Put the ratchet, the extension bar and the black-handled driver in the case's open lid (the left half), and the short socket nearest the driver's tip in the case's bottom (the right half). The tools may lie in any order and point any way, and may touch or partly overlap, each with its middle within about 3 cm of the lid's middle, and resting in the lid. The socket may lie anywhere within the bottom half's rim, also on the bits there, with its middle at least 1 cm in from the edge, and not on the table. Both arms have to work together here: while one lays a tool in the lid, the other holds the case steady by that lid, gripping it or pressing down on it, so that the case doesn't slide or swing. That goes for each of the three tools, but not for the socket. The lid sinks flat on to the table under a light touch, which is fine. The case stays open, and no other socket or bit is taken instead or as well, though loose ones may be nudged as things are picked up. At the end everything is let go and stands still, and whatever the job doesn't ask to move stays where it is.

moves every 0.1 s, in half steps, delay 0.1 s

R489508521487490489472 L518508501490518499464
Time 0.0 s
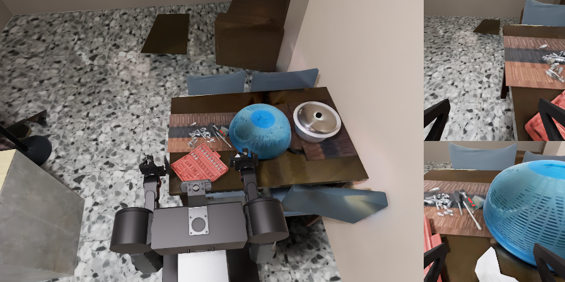C557 R536781408491534594599500510099e558780288 L424782400493535594600497508099e423781279

R473518542473480480472 L538516503478534501464
R471508570474474474460 L534516504476540506460
R467512574470470472472 L539508513478542503468
R467528568464470470465 L541520513476542502461
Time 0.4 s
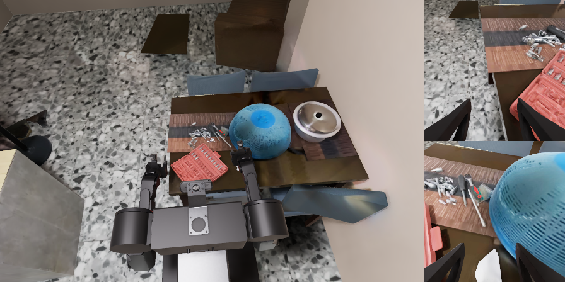C557 R533784414485549586597492521058e561779300 L431785398512547587599495489052e415779281

R469532568464470470481 L540530509476542502475
R467536570464470472490 L538534509476538502485
R469542570462472471500 L536536508476536504500
R476550561469480478500 L529530510482528503494
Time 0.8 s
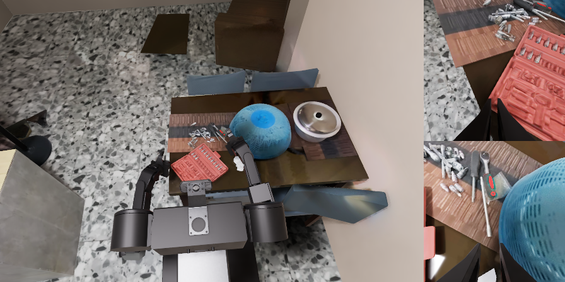C557 R525788427481573566587480546022e565773326 L440790399537561570591490461007e405776291

R483556551479488485500 L517524509488520503500
R488556525485494491500 L510518505490512501500
R489548511490498495500 L504514504494508504500
R492528505 L502504506
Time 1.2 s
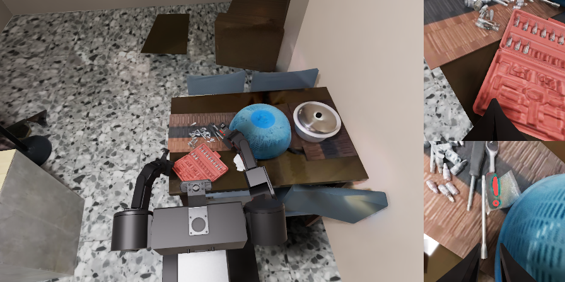C557 R522797438484584552579479558022e563764342 L446795400547568557584486448000e402774298

R494514504 L498502504
R496502504 L498500504
R494500502 L498500504
R494500502 L498500504
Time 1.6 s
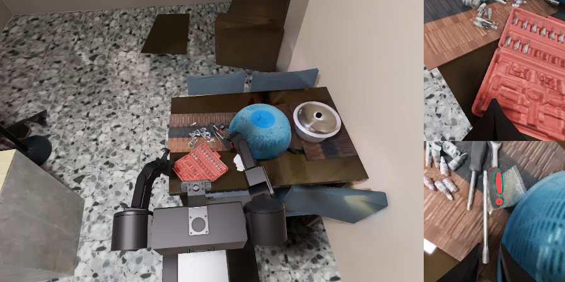C557 R522800438484584551579480558022e563764343 L446795400547568556583486447000e402773299

R494502502 L498500504
R494502502 L498500504
R494500502
hold
hold
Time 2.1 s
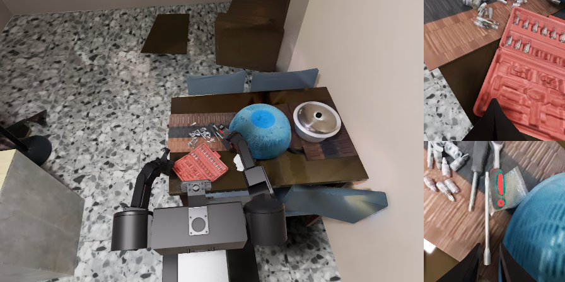C557 R521800438484585551578479558022e562764343 L446795400547569555583486446000e401773300

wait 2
R498512506 L502512502
R495522512 L504524502
R491532513 L502532500
R491536513 L502534498
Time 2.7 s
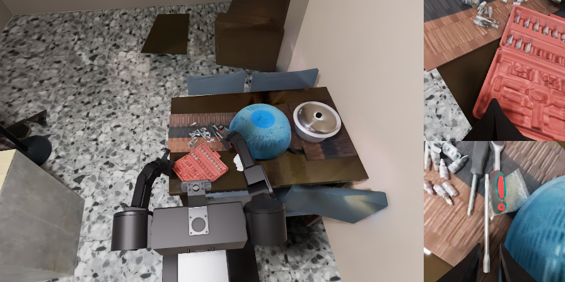C557 R520801440484584552578479559022e562764344 L446797401547568556583486446000e401773300

R493532510 L502532498
R496526506 L502532496
R498518504498500500493 L502526494
R498512504498500500493 L505524492
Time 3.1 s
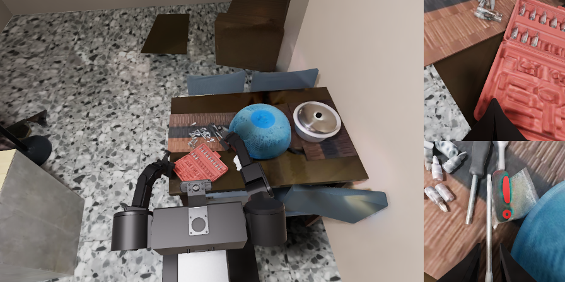C557 R518807442484584551578479559020e559762347 L446802401547568556583487446000e401773300

R500506504500500500491 L505518492
R500504502500500500495 L503518490
L503512492
L503512492
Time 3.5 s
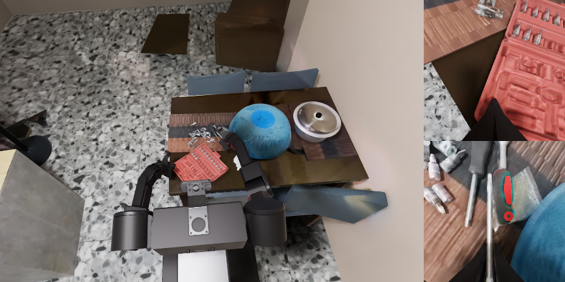C557 R518809443484585551578479559008e559762348 L446803401547568556583487446000e401773300

R500502500500500500492 L503510492
R498502500500500500492 L503510492
R500502500500500500495 L505510492
R500500500500500500495 L503510492
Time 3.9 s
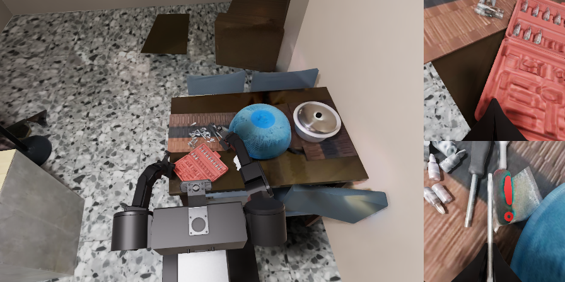C557 R518809443484585551578479559005e559762348 L446804401547568556583487446000e401773300

R500502500500500500495 L505508492
L505508492
L502506494
hold
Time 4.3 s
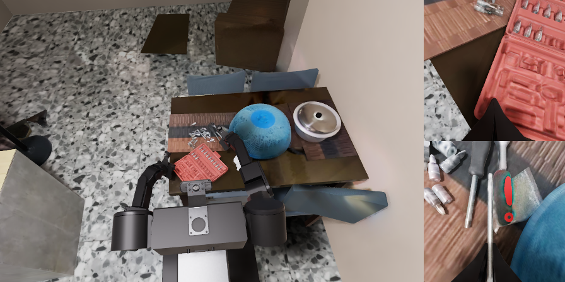C557 R518809443484584551578479559005e559762348 L446804401547569556583487446000e401773300

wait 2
R502482496
R502462494
R497426492 L500504498
R491400487504500506495 L500504498
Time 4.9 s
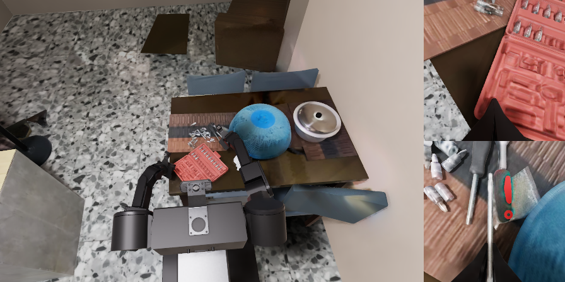C557 R518805442486586549578479559005e559762347 L446804401547568556583487446000e401773299

R459416451503498510495 L500504498
R429446417503498512495 L500506498
R403482387499496516495 L500506498
R392492380497496518495 L500506498
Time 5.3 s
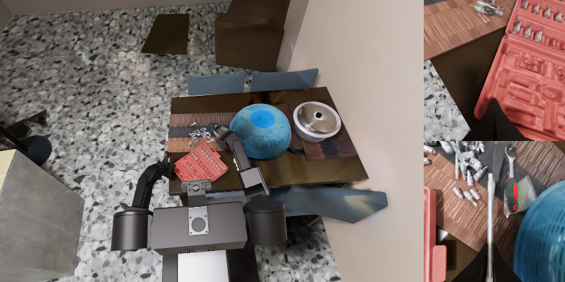C557 R511794431484586548579482559005e556767340 L446804401547568556583487446000e401773299

R395484389499496516495 L500506498
R401482391501496514495 L500506498
R403486389499496514495 L500506498
R403490385497496514495 L500504498
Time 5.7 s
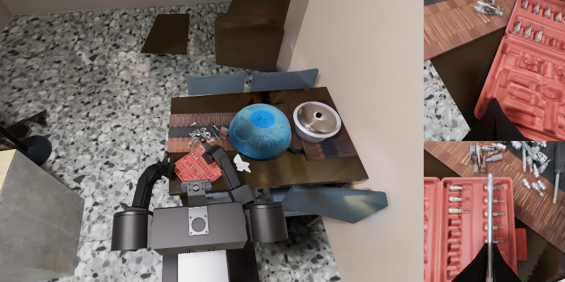C557 R491794409475586544579492560005e546776325 L446804401547568556583487446000e401773299

R407496392499498514495e470520436 L500506498
R409504394497498514495e478514442 L500504498
R447530430500494506495 L500506498
R476550464 L500506498
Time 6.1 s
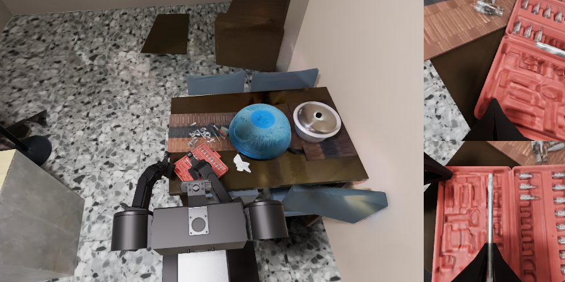C557 R473796388468585542579499561005e539780314 L446804401547568556583487446000e401773299

R501546490 L500506498
R506538494e524498508 L500506498
R506522496e525496514 L500506498
R506516494 L500506498
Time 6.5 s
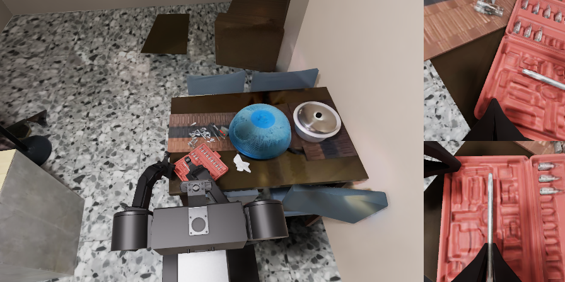C557 R471803386468585542579500561005e539781310 L446804401547568556583487446000e401773299

R504500504500498500514 L500506498
R504500502500500502513 L500504498
R504498502500500502511 L500506498
R506500500 L500506498
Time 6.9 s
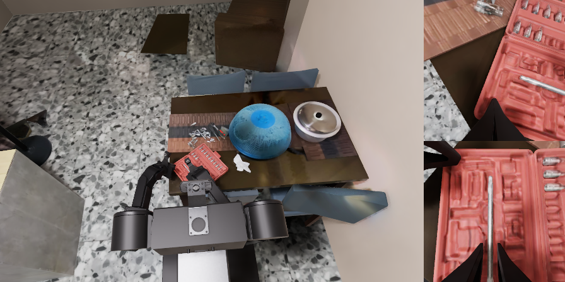C557 R471804386468585542579499561016e541781311 L446804401547568556583487446000e401773299

R506500500 L500506498
R506500500 L500504498
R506498502 L500504498
R502498502 L500506498
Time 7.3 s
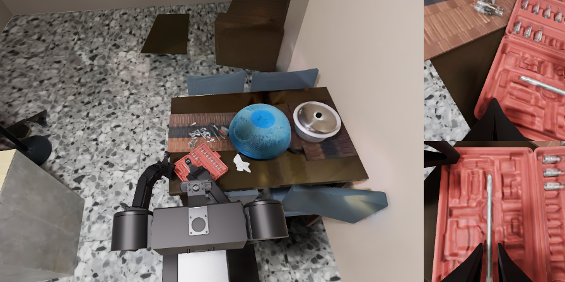C557 R471805386467585542579500561017e542781311 L446804401547568556583487446000e401773299

L500506498
L500506498
L500506498
L500504498
L500506498
L500506498
L500506498
R500474500 L500506498
R500448500 L500506498
R514430537506502504500 L500506498
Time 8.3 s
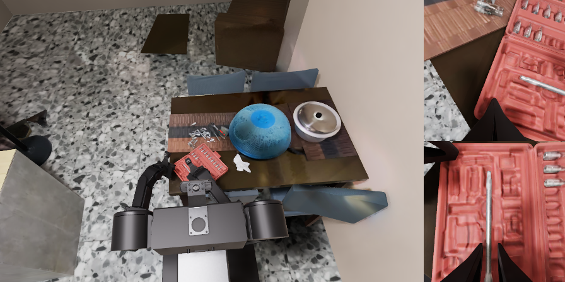C557 R472804385468586540579500562017e542781312 L446804401547568556583487446000e401773299

R530430568508506507500e522482562 L500504498
R561458604508512503500e541476577 L500504498
R578486621510510499500 L500506498
R584510624504512498506 L500506498
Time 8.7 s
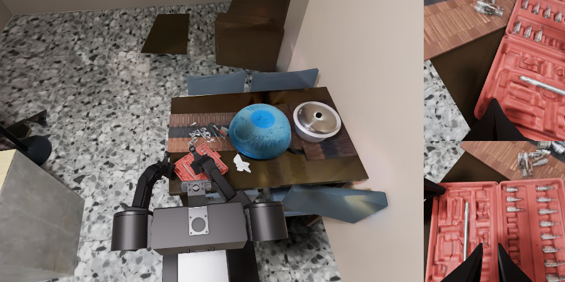C557 R478791399466582546581501559017e547777324 L446804401547568556583487446000e401773299

R582518620500514500506 L500504498
R582518624502514500500 L500506498
R582520624502514500500 L500504498
R582526618498514500500 L500506498
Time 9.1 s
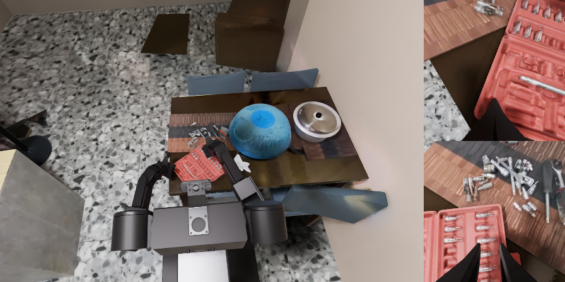C557 R493791424468579552585500553022e553770337 L446804401547568556583487446000e401773299

R583528614498514500500 L500506498
R556538588498510500500 L500506498
R532548560496508498500 L500506498
R508550529492504497500 L500506498
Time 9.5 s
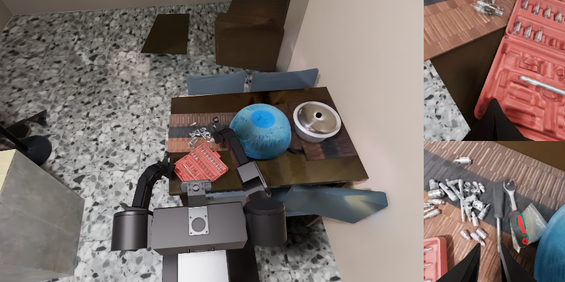C557 R504793445470577557588499548022e556762349 L446804401547568556583487446000e401773299

R497546510492500497500 L500506498
R486526503 L500506498
R484514501 L500506498
R488508499 L500506498
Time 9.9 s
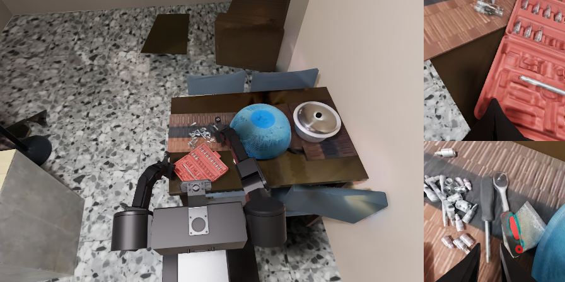C557 R507800450472578555589500545022e555759353 L446804401547568556583487446000e401773299

R488506497 L500506498
R488506497 L500504498
R488506497 L500506498
R488504495 L500506498
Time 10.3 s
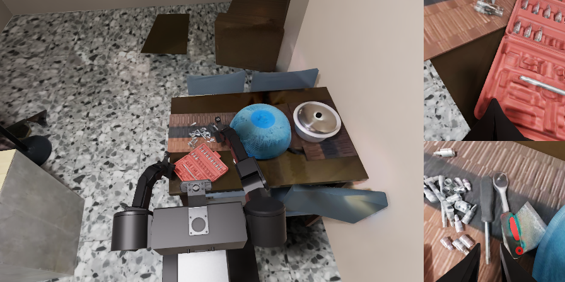C557 R507800450471579555589501545022e555759353 L446804401547568556583487446000e401773299

R490502497 L500506498
R496502498 L500504498
L500506498
L500504498
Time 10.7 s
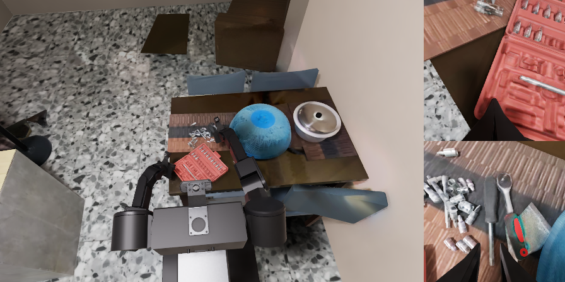C557 R506800450471579555589500546022e554758353 L446804401547568556583487446000e401773299

L500506498
L500506498
R495514508500496500500 L500506498
R493528518500492500500 L500506498
R497536520 L500504498
R499534520 L500506498
R495528514496500500492 L500506498
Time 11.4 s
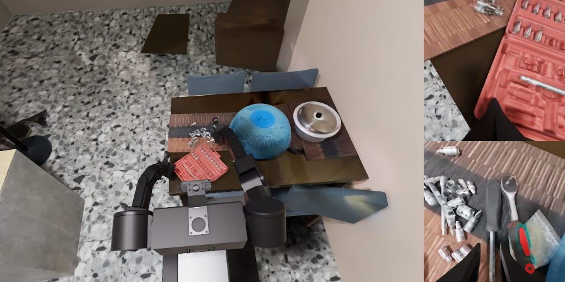C557 R504804452469578555587500549022e552756356 L446804401547568556583487446000e401773299

R497522508496500498492 L500504498
R504512506498500498490 L500506498
R504506504 L500506498
R502502504 L500506498
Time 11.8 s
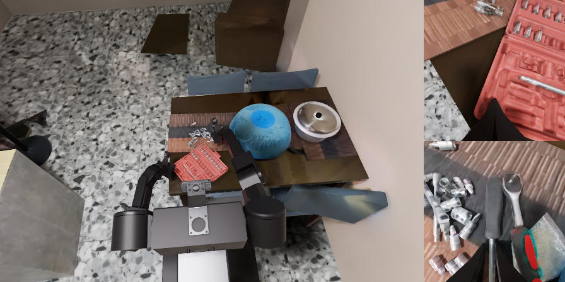C557 R503808454469579553587500550009e550753359 L446804401547568556583487446000e401773299

L500506498
R500498504500500500493 L500506498
R502498502500500500492 L500506498
R502498502500502500495 L500504498
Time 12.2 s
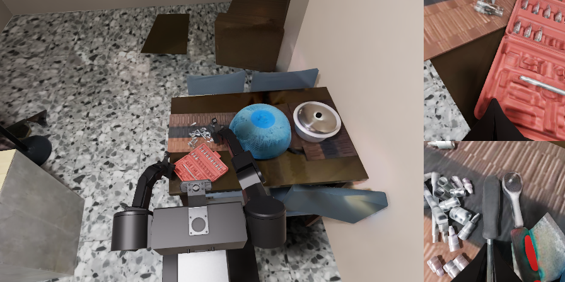C557 R503809454469579553587500550006e550753360 L446804401547568556583487446000e401773299

R502498502502502500495 L500504498
R500498502502500500495 L500506498
L500506498
L500506498
L500506498
L500506498
L500506498
L500506498
L500506498
L500506498
R502480498 L500506498
R502460494 L500506498
R493428482 L500504498
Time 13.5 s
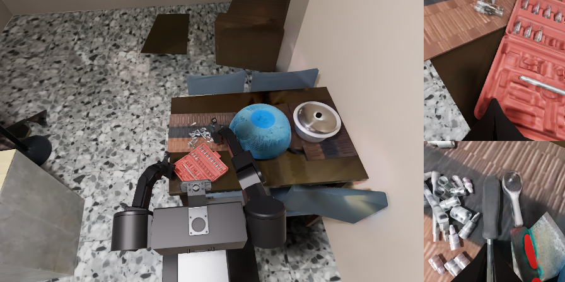C557 R502807454470580552586500550006e550754359 L446804401547568556583487446000e401773299

R494414466504498504495 L500504498
R469434426506496506495 L500506498
R447458396508494507495 L500506498
R429482369504490506495 L500506498
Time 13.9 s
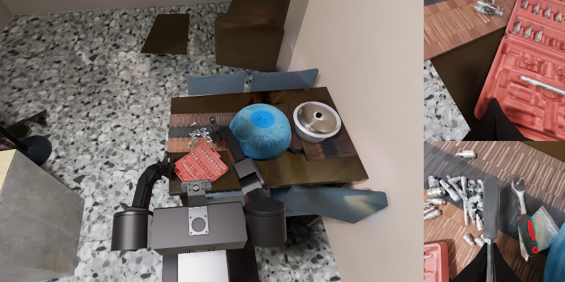C557 R499796443470580552586499551006e553761350 L446804401547568556583487446000e401773299

R427486367504490504495 L500506498
R416472372506488504495 L500506498
R418472372506490504495 L500506498
R422476371506490506495 L500506498
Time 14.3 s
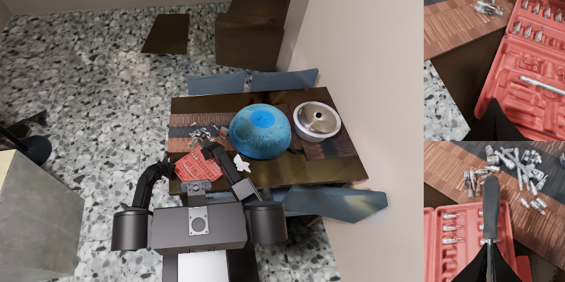C557 R487796417468580550584499555006e550773332 L446804401547568556583487446000e401773299

R425484365502490506495 L500506498
R429490369502490504495 L500506498
R428492375502490506495 L500506498
R451520417500494504495 L500504498
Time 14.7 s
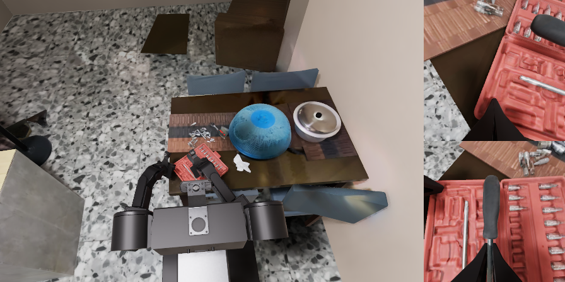C557 R474795392465579550580498560006e546779317 L446804401547568556583487446000e401773299

R475544454 L500506498
R497544488e514500497 L500506498
R502540494e518498507 L500506498
R502528496 L500506498
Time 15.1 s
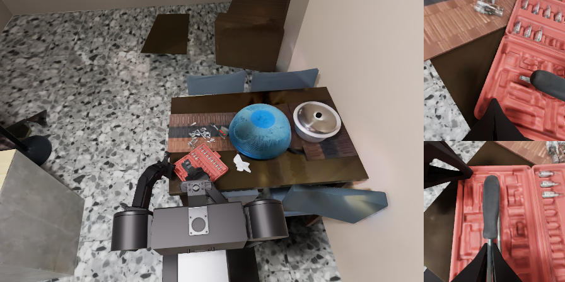C557 R468800384462578550580500560006e544781309 L446804401547568556583487446000e401773299

R506516502 L500506498
R504506502500498502514 L500506498
R504502502500498502510 L500506498
R506504502498500500508 L500506498
